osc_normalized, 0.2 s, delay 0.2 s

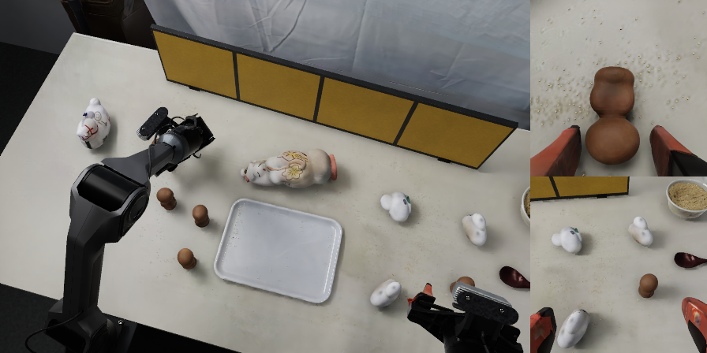R 203 -320 228, 74 -10 -66, -12 -99 2, 99. L 437 307 26, 17 45 -87, 94 -35 0, 49. Camera -8 -48 985, 42 11 -90, 26 -97 0

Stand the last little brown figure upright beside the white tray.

[0.000, 0.000, 0.000, 0.000, 0.000, 0.000, -1.00, 0.001, 0.000, 0.003, 0.003, -0.001, -0.003, 0.37]
